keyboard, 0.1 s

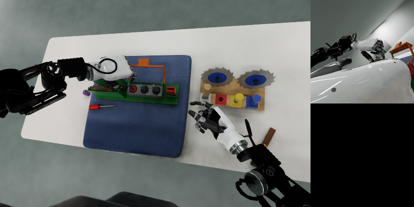R -3 545 126, -77 -38 52, 14 69 71, 40, tips -36 116 223, -29 171 204, -40 120 159, -60 125 150, -80 130 142. L -228 598 243, 14 97 -22, 85 0 53, 29, tips 36 123 223, 32 168 208, 41 123 159, 61 128 151, 82 135 145. Camera 745, -20 95 25, 98 20 0

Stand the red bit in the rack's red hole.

R> z6 L> f1 z5
